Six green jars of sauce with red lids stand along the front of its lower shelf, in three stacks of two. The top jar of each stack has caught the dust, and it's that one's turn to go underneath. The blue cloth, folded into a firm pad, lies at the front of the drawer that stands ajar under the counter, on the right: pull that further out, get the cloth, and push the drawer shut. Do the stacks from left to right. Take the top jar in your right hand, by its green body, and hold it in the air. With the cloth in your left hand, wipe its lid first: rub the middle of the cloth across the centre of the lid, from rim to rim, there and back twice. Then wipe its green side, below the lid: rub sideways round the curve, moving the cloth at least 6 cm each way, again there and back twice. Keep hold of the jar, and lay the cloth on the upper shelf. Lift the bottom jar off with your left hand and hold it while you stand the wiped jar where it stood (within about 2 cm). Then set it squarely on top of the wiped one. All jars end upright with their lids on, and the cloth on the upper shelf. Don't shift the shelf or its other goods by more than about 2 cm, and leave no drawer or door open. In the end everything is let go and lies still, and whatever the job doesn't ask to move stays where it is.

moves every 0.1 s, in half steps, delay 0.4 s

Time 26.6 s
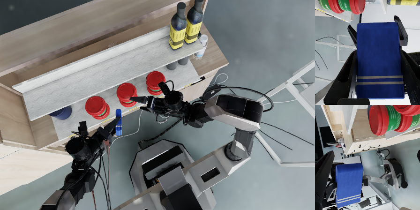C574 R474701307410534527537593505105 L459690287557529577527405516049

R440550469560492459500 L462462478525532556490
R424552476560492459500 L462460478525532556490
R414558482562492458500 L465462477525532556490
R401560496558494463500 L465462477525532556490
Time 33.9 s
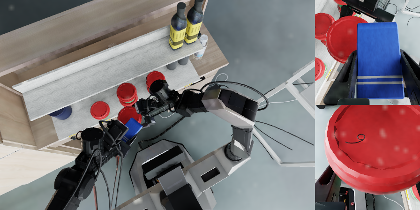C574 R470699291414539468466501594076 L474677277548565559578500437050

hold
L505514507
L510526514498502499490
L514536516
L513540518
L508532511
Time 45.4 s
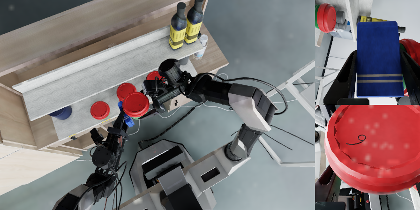C574 R479676296415537464467516593075 L469682293513508599485402510050

R501502494 L543498491498452508490
R501500494 L532500494499464506490
R501500494 L520500497498474504490
R501498494 L501500503499500502490
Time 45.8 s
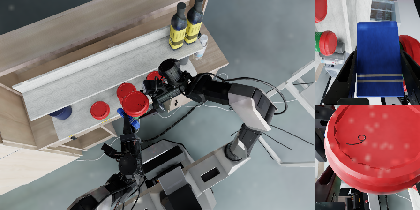C574 R479677297414538465468516594075 L472680288473509596488401506050

R502498496 L488500505501520498490
R502498496 L477502510502542496490
R501498494 L471502512501552494490
R501498494 L467504516501554494490
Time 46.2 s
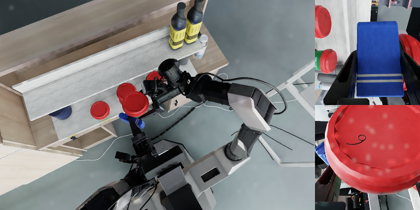C574 R479677297414538465468516594075 L474680287453509588489401504050

R502498492 L467502521502554492490
R501498494 L473504526502554492490
R501498494 L476504528504554493490
L482504529504554493490
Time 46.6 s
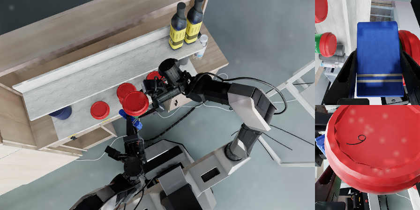C574 R479677297414538465469516594075 L472680289487508599487401507050

L487504529502556492490
L492504532503558490490
L499504533505558491490
R498502504 L503506533504558493490
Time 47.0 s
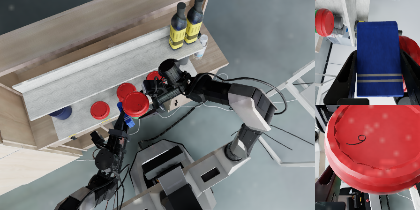C574 R479677296415538464468517593075 L468680294527506596485402510050

R497502505 L508504531504560493490
R499502506 L514500525505560491490
R498502508 L517502523503560490490
R500504509 L518500509502548492490
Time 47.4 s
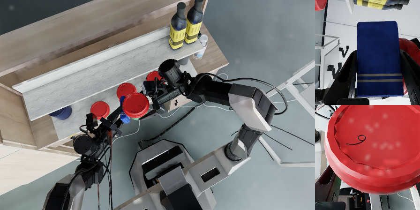C574 R479676295415538463467517593075 L468681299564501577484402514050

R500504509 L518498500503536495490
R498502508 L514496487500510500490
R498498508 L510492476501490503490
R499498506 L510490464497468505490
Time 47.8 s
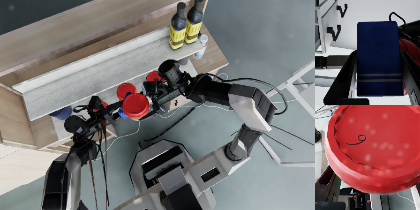C574 R479676295415537462466517593075 L471682303588495547485403519050

R500498504 L512490459498456508490
R500498504 L519488456498452508490
R502498505 L523486456500454509490
R500500504 L532486456502458510490
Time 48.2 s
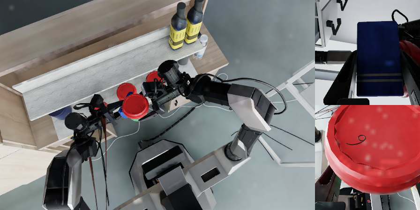C574 R479677294416537462466517592075 L470683302583497555484403520050

L536486458503458508490
L543486461501458507490
L548486464501460507490
L551486468501460507490
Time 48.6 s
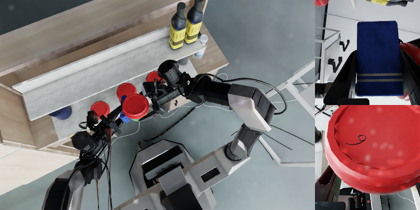C574 R479676295415537462466517593075 L468683298553505585484403516050

R498500495 L551488472501458507490
R498502495 L552488478501458507490
R499502493 L550492486499456506490
R499502493 L547496488498454508490
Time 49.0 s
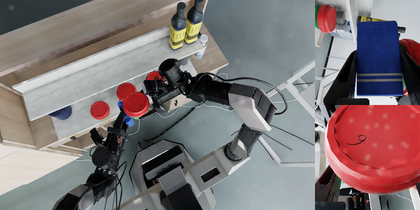C574 R479676296415537464468516593075 L469682293513508599485402510050

R501502494 L546498490498452508490
R501502494 L537500494499464506490
R501500494 L528502499498476504490
R501498494 L514498491498490504490
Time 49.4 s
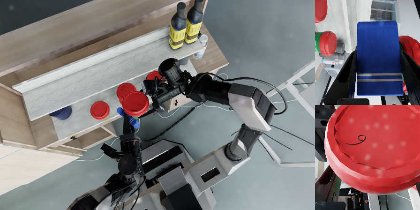C574 R479676297414538465468516594075 L472680289472509596488401506050

R503498495 L505496482
R502500496 L496496478500506500490
L490496477501508498490
R502498505 L490494486
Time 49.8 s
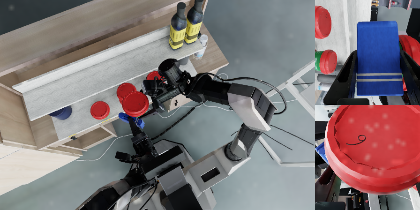C574 R479677297415538464468516593075 L474680286451509586490401505050

R503498508 L494496495
R501498507
R502498505
hold
